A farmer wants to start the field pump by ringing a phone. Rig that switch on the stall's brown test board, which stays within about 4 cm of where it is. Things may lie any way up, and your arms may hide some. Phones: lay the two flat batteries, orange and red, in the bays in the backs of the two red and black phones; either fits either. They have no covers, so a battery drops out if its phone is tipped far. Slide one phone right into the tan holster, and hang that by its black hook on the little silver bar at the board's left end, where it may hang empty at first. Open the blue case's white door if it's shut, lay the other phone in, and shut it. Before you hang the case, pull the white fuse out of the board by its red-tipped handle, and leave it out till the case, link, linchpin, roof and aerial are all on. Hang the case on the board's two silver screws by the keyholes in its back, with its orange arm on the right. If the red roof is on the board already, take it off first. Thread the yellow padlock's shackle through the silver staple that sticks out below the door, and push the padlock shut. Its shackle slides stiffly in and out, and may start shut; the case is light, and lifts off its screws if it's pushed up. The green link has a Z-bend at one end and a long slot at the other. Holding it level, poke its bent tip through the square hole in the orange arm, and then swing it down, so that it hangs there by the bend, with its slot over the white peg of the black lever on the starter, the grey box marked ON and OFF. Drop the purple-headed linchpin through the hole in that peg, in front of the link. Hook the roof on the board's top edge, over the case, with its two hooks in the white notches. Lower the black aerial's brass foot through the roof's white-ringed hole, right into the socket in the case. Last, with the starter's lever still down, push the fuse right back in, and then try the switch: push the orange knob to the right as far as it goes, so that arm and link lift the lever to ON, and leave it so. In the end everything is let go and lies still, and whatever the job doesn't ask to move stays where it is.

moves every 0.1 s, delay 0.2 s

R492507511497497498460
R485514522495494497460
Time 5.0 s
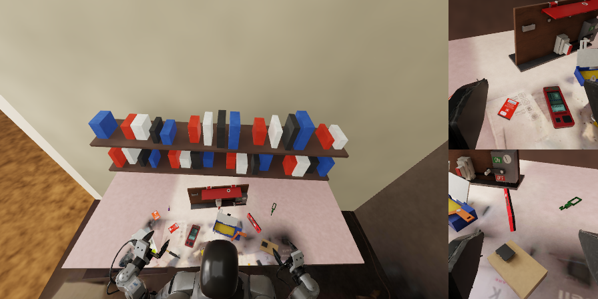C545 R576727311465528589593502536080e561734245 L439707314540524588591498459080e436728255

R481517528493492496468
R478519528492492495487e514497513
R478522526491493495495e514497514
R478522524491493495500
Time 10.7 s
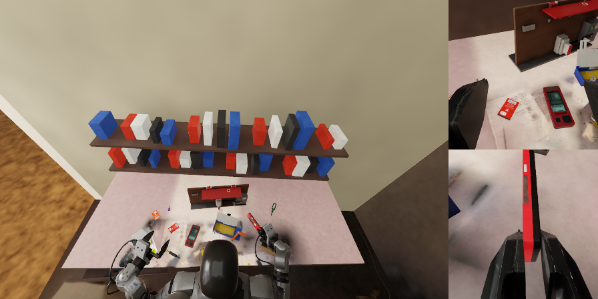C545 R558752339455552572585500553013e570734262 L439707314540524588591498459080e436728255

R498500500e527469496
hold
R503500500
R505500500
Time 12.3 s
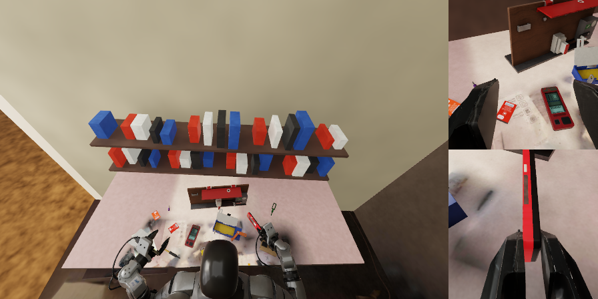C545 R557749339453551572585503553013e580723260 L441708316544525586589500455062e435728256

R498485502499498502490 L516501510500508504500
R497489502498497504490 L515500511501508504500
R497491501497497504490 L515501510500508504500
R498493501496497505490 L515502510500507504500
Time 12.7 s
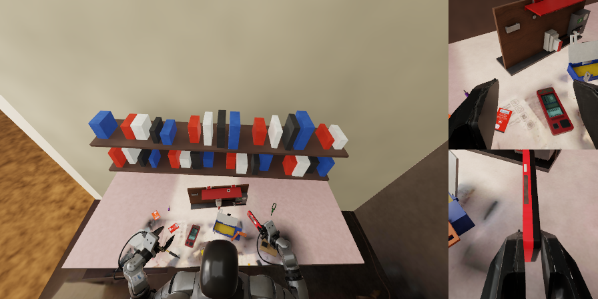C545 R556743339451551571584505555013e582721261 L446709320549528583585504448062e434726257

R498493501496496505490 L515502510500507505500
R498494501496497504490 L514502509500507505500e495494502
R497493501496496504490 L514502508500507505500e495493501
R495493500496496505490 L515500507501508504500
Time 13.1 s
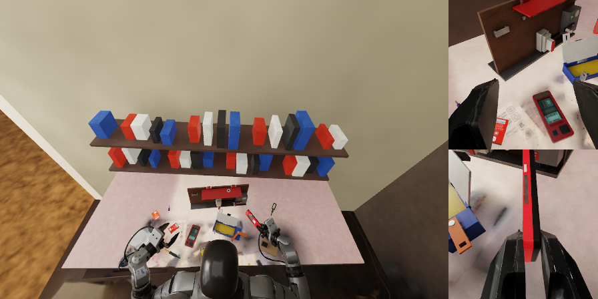C545 R555741339445550566580512558013e583720264 L451709323554530578581508441062e432726260

R494493500496496506490 L516500508501508503500
R493493500496496507490 L516500508501508504500
R493492500496495506490 L516501508501508504500
R495494500497496505490 L512500506501506503500
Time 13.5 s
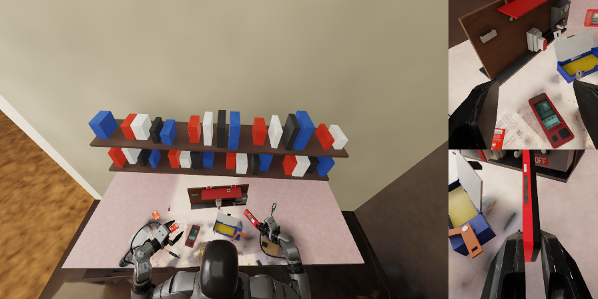C545 R553738340438549561576519562013e584718267 L456710326560533573574511434062e431724262

R494494500497496505490 L512500505502506503500
R492493500496496506490 L513500505502507504500
R490491500496495506490 L515500506502508505500
R489492499495495506490 L516500507502508506500
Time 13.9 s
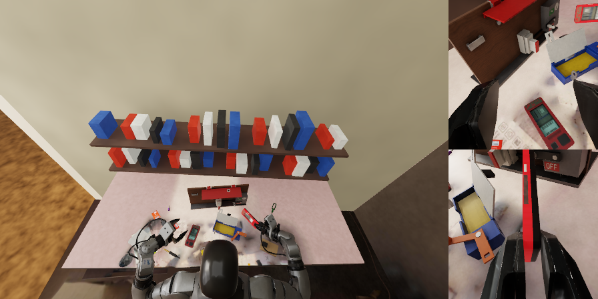C545 R550736340432547557572526565013e584717270 L461711327564535568568514428062e430723265

R490492499496495506490 L514500507502507505500e494490506
R488492499495495507490 L514500506502507505500e494489505
R487492499495495507490 L516499504502508504500
R485491499495495508490 L516499504502509505500
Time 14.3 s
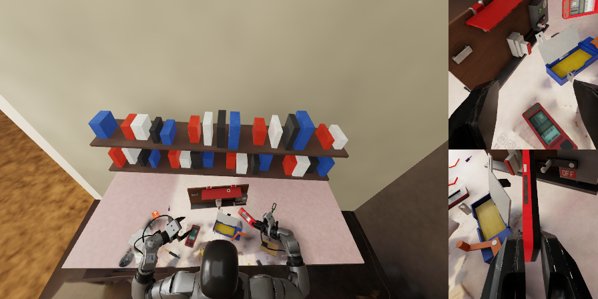C545 R546733340425544550565534568013e584717273 L467712329568538562560519422062e429720268

R485491498495495508490 L516499505502509505500
R487493498495495507490 L512499504502507504500
R487494498495495506490 L511499504502506504500
R485494498495495507490 L510498503503506505500
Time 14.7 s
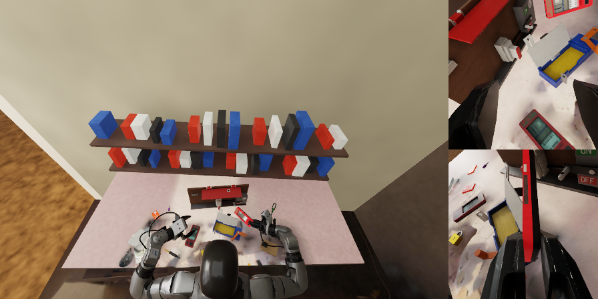C545 R541730340418539543557543570013e583717278 L473713330573542554549523416062e427717271

R483494498495495508490 L511498504503507506500
R483493497494495508490 L511498504503507505500
R484493498495496507490 L510498504503506505500
R484494498495496506490 L508498504503505505500
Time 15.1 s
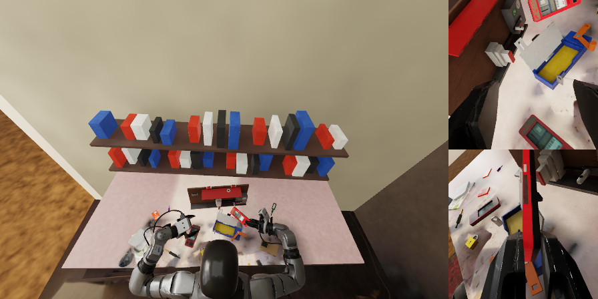C545 R536729339414535537551550571013e582717281 L477713330575545549541527413062e426714273

R483495498495496506490 L507498504503505505500
R482495498494495506490 L507498504504506505500
R482496497494495507490 L508498504504506505500e498485504
R482496497494495507490 L508498503504506506500e498483505
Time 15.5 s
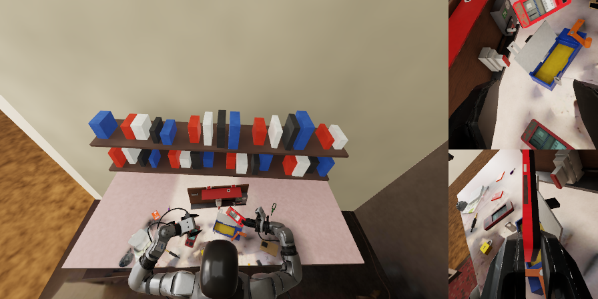C545 R530727339410530531543558570013e580719284 L481714331575549543531531410062e426710276

R487496498496497505490 L506496502503504504500
R487496498496497504490 L505495502503504503500
R484496498495496504490 L504495503503504503500
R481496497495495505490 L505496503504505504500
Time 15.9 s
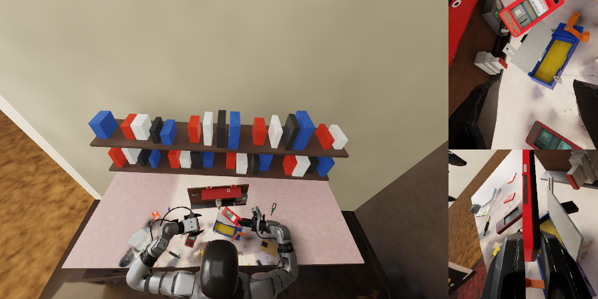C545 R526727339407527526537563568013e578720287 L483715331575553540524534409062e425706278

R481497497495495506490 L505497503504505505500
R481497497494496506490 L505497503504506505500
R483496497495496505490 L504496503503505505500
R483496497495496504490 L503496503503504504500
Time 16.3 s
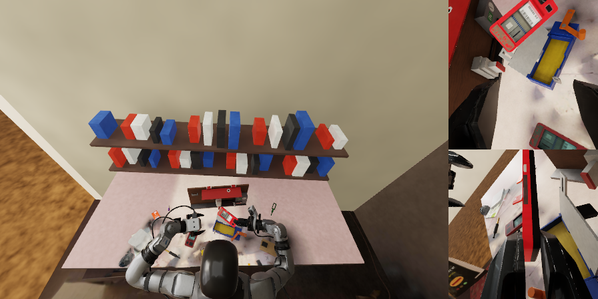C545 R520727338405523521531569565013e575721290 L485715331574556536516537409062e425703279

R482497497495495504490 L503497502503504504500
R480497496495495505490 L503497502503504504500
R481498496495495504490 L502496503504504505500
R481497496495495504490e493500508 L502497503503504505500
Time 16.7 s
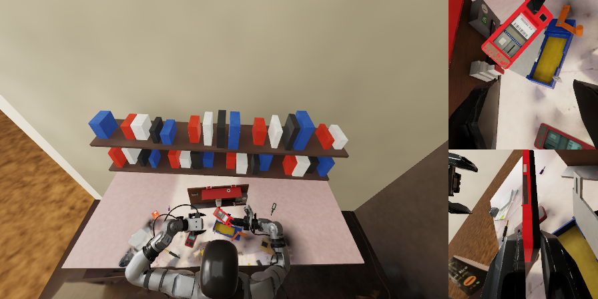C545 R515727338403519517526574562013e572723293 L486715331573560533509539409062e425700281

R480496496495495504490e494499508 L502497503503504505500
R482496496496496505490 L501498503503503505500
R483496497497497504490 L500498503503503504500
R483496497497496504490 L499497503503503504500
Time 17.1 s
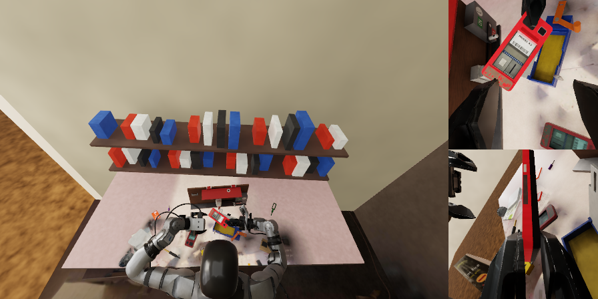C545 R509727337402517512521579558013e570724295 L488715332571563530501542409062e426697283

R484495497497496503490 L500496503503503503500
R485496497497496503490 L500495503503502503500
R486496496498496503490 L500495503503502502500
R487496496498497503490 L500495503503501502500
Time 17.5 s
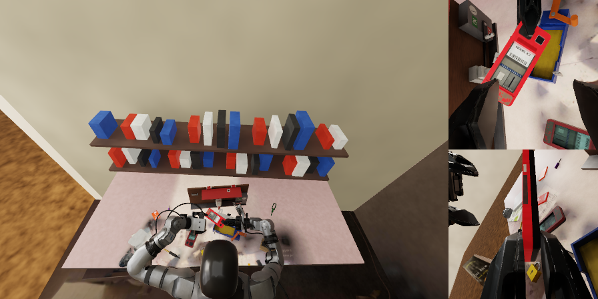C545 R504728337401514509517582555013e567725296 L488716332569566528496543410062e426697285

R488496496498497502490 L500495503503501502500
R489495497499497503490 L500494503503501502500
R489495497499496502490 L500495503503502502500
R490495496499496502490 L500495503503501501500
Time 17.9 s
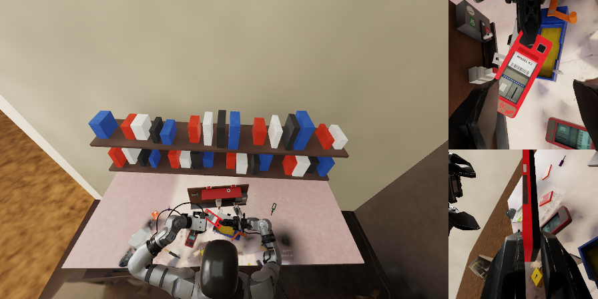C545 R501728337401513508515584553013e565726297 L488716332568568527493544410062e427697286

R490495497499497502490 L500495504503501501500
R491496497499497502490 L501493503504501501500
R491495496499497502490e498497504 L501493503504501501500
R491495496500497502490 L500494503503501501500
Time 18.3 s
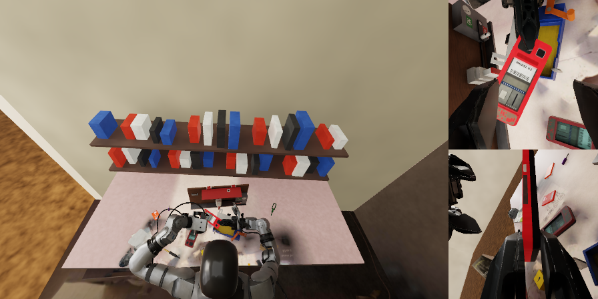C545 R499728337401512506513585551013e564726298 L488716332567569526490544411062e427697287

R491494496500497503490 L500494503503501501500
R491494498500497503490 L500496503
R490493497499497503490 L500497502502501501500
R492493497500497502490 L501499502503506507500
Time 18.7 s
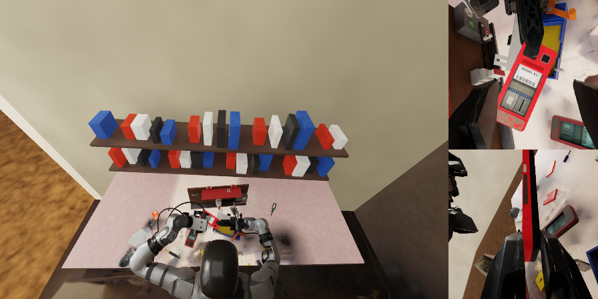C545 R498729336401511505512586550013e563726299 L488715332567570527488546412062e428697288

R494494497 L501500502505511512500
R496494497501498502490 L501504502505513515500
R496494497 L499507501505514516500
R496493497 L499506500505515516500
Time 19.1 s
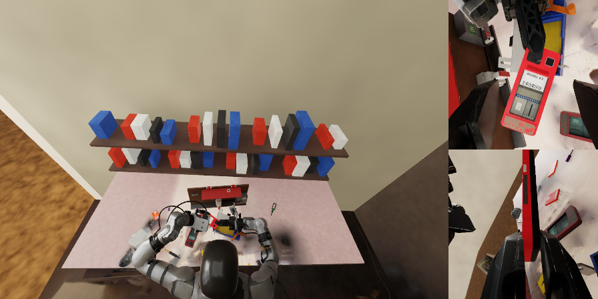C545 R496729337401511505511586549013e562726299 L489714333563573525477549416062e429697291

R496493497501498502490 L498505500505515516500
R497494498 L499504500503510511500
R498496498 L499503500502505506500
R499498499
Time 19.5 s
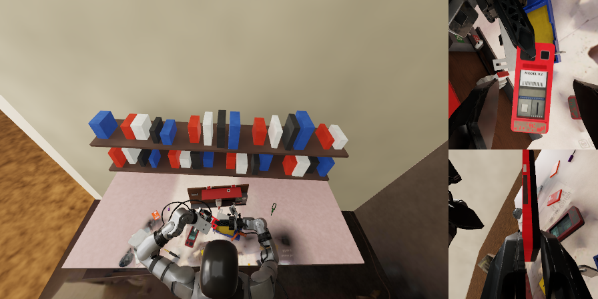C545 R496728336401509504510586550013e562726299 L489716333552583520453548426062e431697296

R499498499
hold
hold
hold
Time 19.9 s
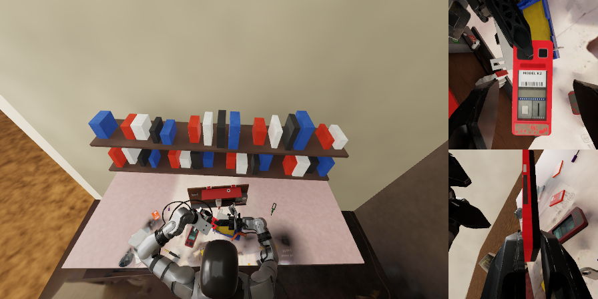C545 R495727336400509503509586550013e562726299 L489716333551583520451548427062e432697297

hold
L502504501
L504508503
L505510504
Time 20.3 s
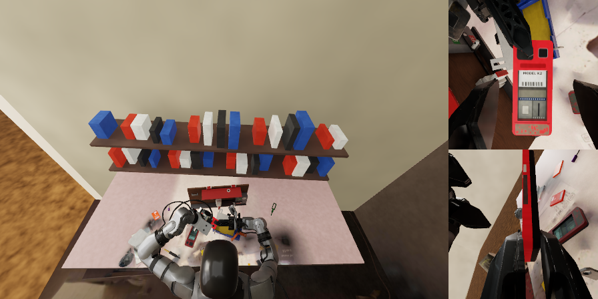C545 R495727336400509503509586550013e562726299 L489716333551584520451548427062e432697297

L504511503
L503510503501500499500e499499499
L503509503e499498498
L504508502
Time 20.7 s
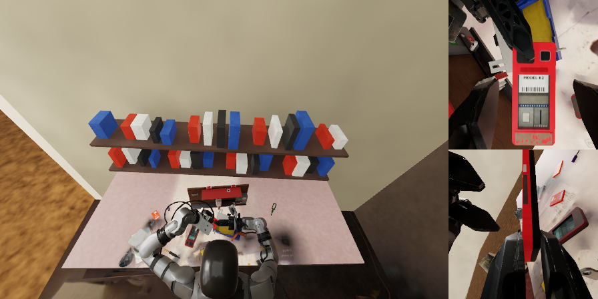C545 R495727336400509503509586550013e562726299 L491719334551583521451549428062e432698298

L505507501
L504506502
L502504501
L502504501
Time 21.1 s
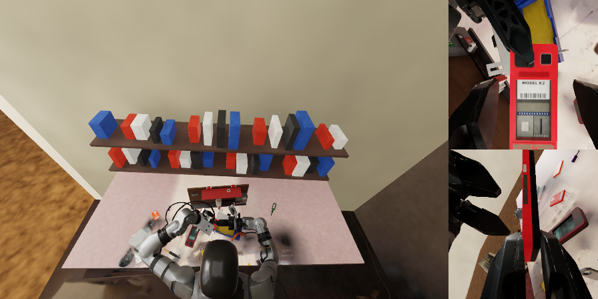C545 R495727336400509503509586550013e562726299 L492722335552583521450549428062e432698298

L502504501
L502505501
L502505501
L503505501
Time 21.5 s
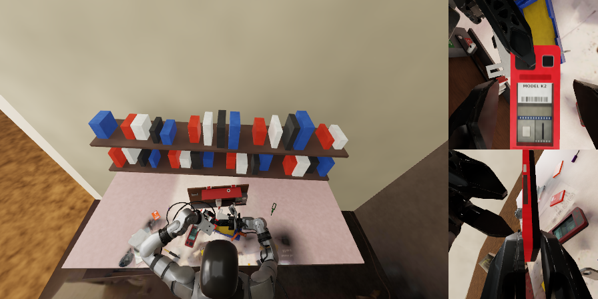C545 R495727336400509503509586550013e562726299 L492723335552583521450549428062e433699298

L503505501
L502505501
L502505501
L503505501
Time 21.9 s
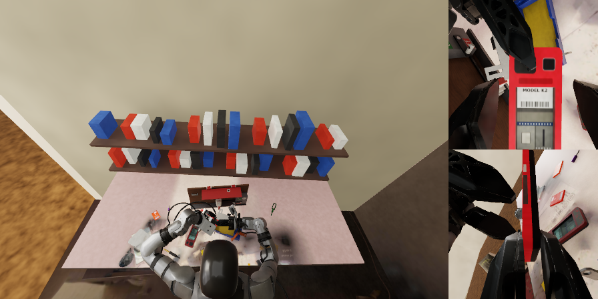C545 R495727336400509503509586550013e562726299 L493725336552583521450549428062e433700299

L503505501
L503505501
L502503501
hold
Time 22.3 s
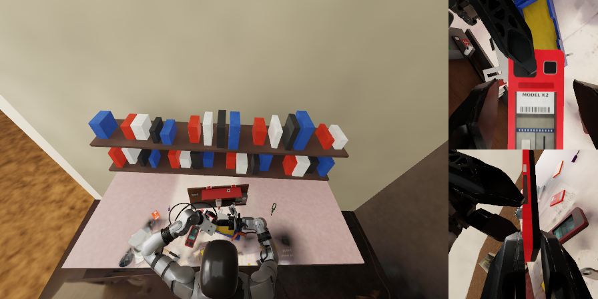C545 R495727336400509503509586550013e562726299 L494726336552583521450549428062e433700300

hold
hold
L500500500501500500473
L500500500501500500473
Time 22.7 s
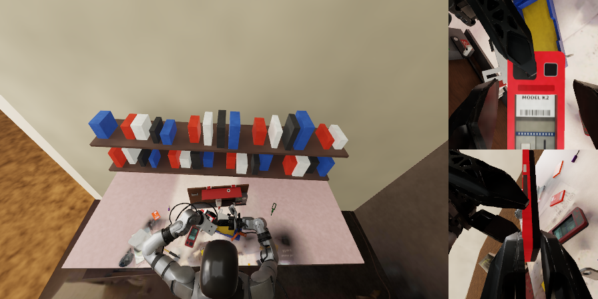C545 R495727336400509503509586550013e562726299 L494726336552583521450549428062e434701300

L500500500500500500486
L500499500501500500488
L500499500501500500489
L500500500500500500489
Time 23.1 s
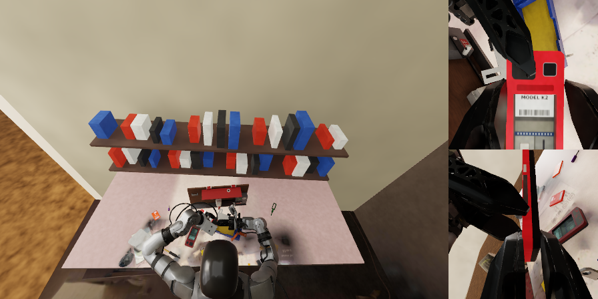C545 R495727336400509503509586550013e562726299 L494727336552583521451549428047e434701300

hold
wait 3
R500500500500499500518
R500500500500499500518
R500502501500500499513
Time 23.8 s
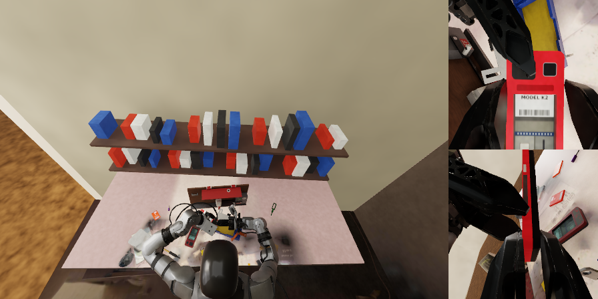C545 R495727336400508503508586550017e562726300 L494727336552583521450549428047e434701300

R501504501
R501504501
R501503500
hold
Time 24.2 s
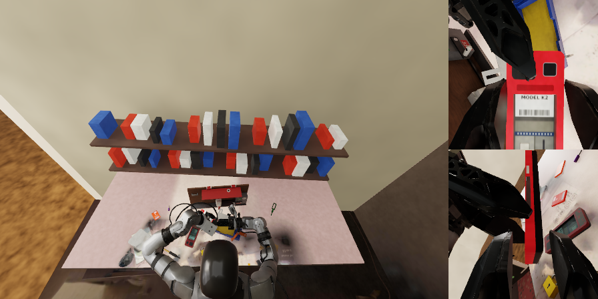C545 R495727336400508503509586550030e562725300 L495727336552583521450549429047e434701300

hold
hold
hold
hold
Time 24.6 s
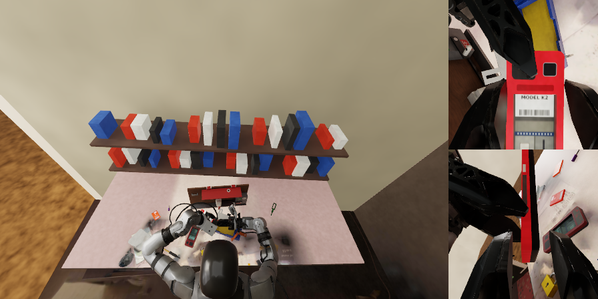C545 R495727336400509503509586550030e563725299 L494727336552583521450549428047e434701300

R510499500
R517498501
R520498501
R512498500
R511499500
R511499500
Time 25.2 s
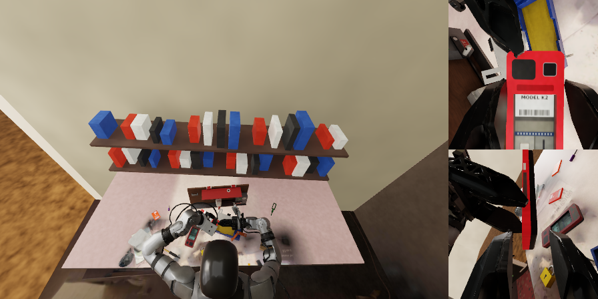C545 R501727336400509503509586550030e565724299 L494727336552583521450549428047e434701300

R511499501
R509499501
R508499501
R507500501
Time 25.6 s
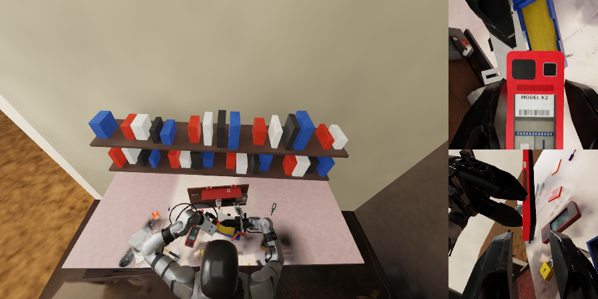C545 R504726335400509502509586550030e567723298 L494727336552583521450549428047e434701300

R507500501
R507500502
R507499502
R505500502
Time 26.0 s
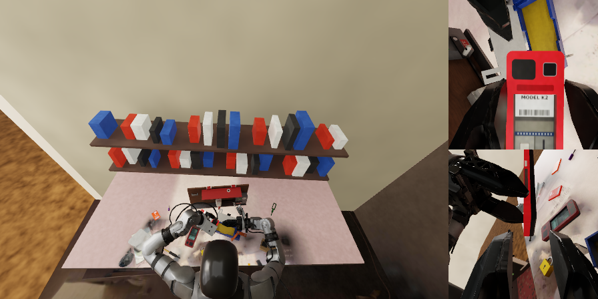C545 R506726335400509502508586551030e568722297 L494727336552583521450549428047e434701300

R503500501
R502500502
R502500502
R502500502
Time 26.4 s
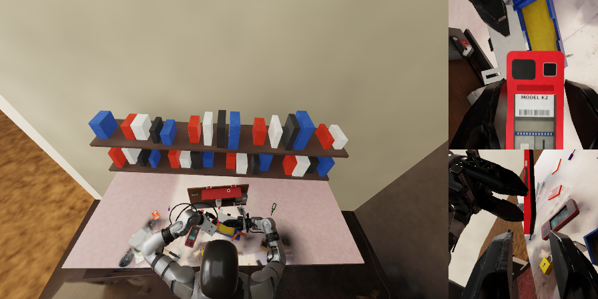C545 R507726335400509502509586550030e569722297 L494727336552583521450549428047e434701300

R502500502
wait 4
R506498500502501499500 L502501500499499499490
R512497500504503498500 L504503500496499498490
R515497499505504498500 L506504500495498498490
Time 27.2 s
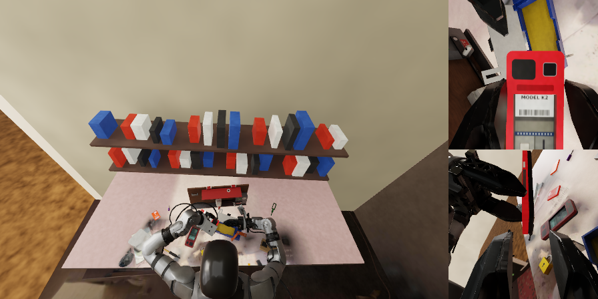C545 R508726336400509503510586550030e570722297 L494727336552583521451549428047e434701300

R515496499505504499500 L506505500494498498490
R514494500505503500500 L505505500494497498490
R514493500505503500500 L505505500494497498490
R513494500505503500500 L505504499495498498490
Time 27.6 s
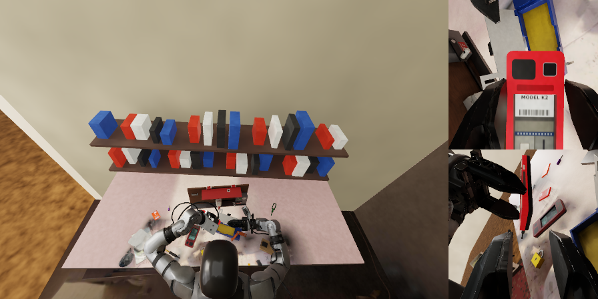C545 R513726336401513508515583554030e573721294 L497728336553583517453546425047e435702302

R514496500505504499500 L506505499494498498490
R515496500506504499500 L508505500493497498490
R516496499506505498500 L509505500493497498490
R516496500507505498500 L508506500493497498490
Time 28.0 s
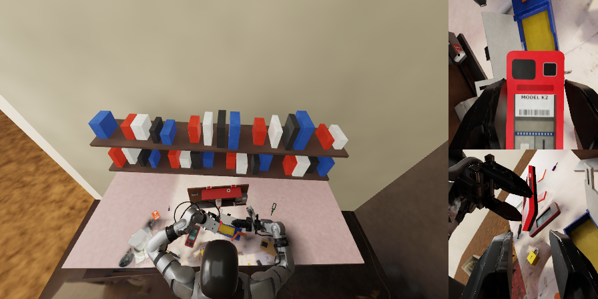C545 R518724335402513513518580557030e576720291 L499729336555583513456542420047e437703303

R516496499507505498500 L508506499493497497490
R513496500506504498500 L507505500494497498490
R513497500506505497500 L509505500494497497490
R514497500506505497500 L512506500493497497490
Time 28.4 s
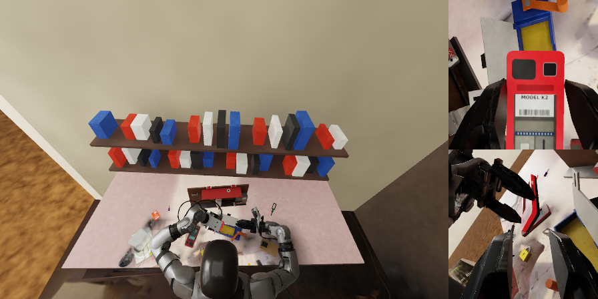C545 R525723335403516520525575562030e580718285 L502731336557582507460535415047e440705306

R516497500507506497500 L515507500493497497490
R516497500508506497500 L515508500493496497490
R515497500507506497500 L514507501493496497490
R513497500507505497500 L513507500494497497490
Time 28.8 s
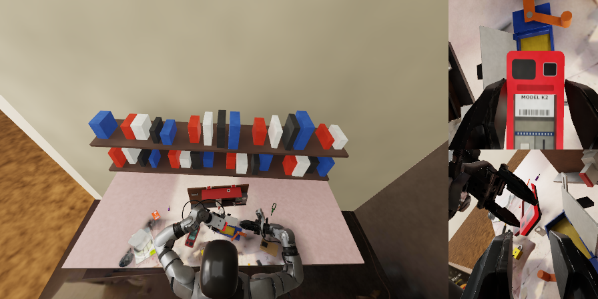C545 R530723334405518527532569565030e582718281 L507734335559581502464528411047e443707309

R512497500506505497500 L513508499494497497490
R512497500506505497500 L514508499495497497490
R512497500506505498500 L514510498494497497490
R512498501506505497500 L514510498494498498490
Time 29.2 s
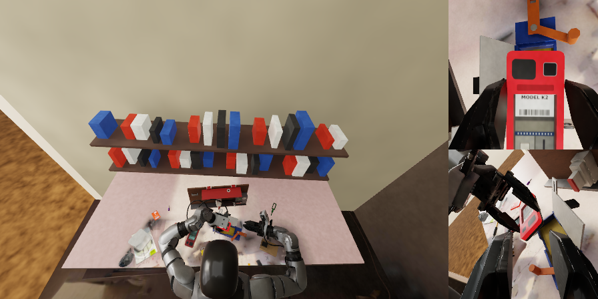C545 R533722334408519533537564567030e583717277 L511736335562579499468523408047e446709310

R512498500506505497500 L514510498494498498490
R510498500505504497500 L511508499495498498490
R512498500506505497500 L505504499498499499490
R515498500507506496500 L502502499
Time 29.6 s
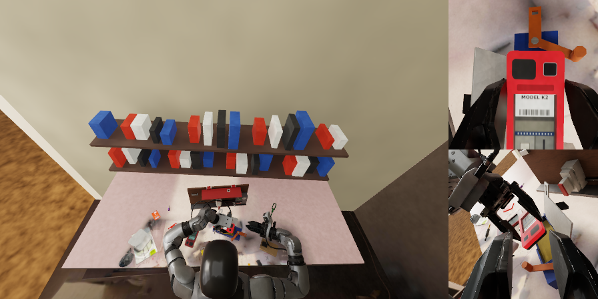C545 R537721333410520539543559569030e584717273 L517739335564577494472517406047e450712312

R518497500509507496500
R517496501509507496500
R517495501509508496500
R517496500509508496500
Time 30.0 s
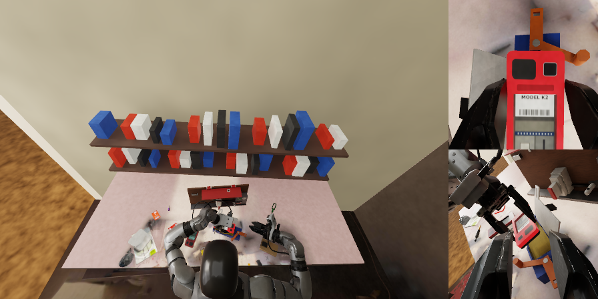C545 R543721333414520547550551570030e584717268 L517740335564577494472516405047e451712312

R518496500509508496500
R517496500509507496500
R517495500509507496500
R517496500509508496500
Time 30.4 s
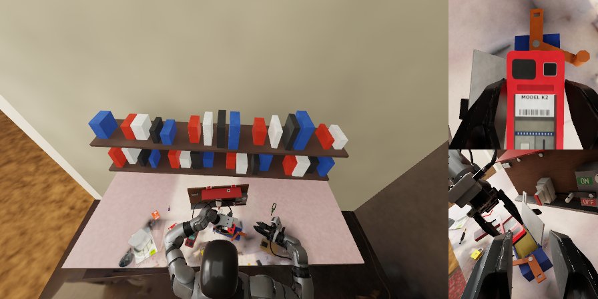C545 R548719332419519556558541570030e584717263 L517740334564577494472517405047e451712312

R518496500509508495500
R517496499508508496500
R518496499507508496500
R518496498507508496500
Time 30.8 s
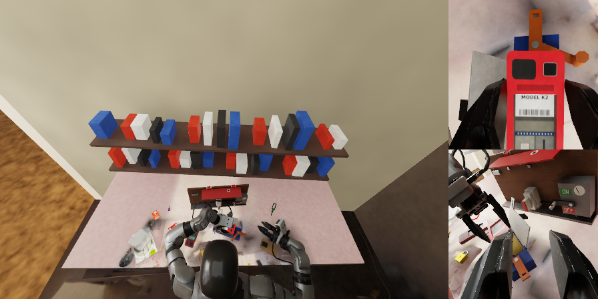C545 R553718332425517564566531568030e583718259 L517740334564577494472516405047e451712312

R519497498508508495500
R518497498508508495500
R513499499505505497500
R512499498504505497500
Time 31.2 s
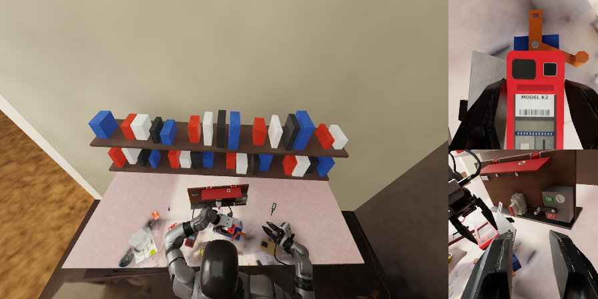C545 R558716331431514571572524565030e582719255 L517740334564577494472516405047e451712312

R513500497504506497500
R515500497504507496500
R513499497504505496500
R512500497504505497500
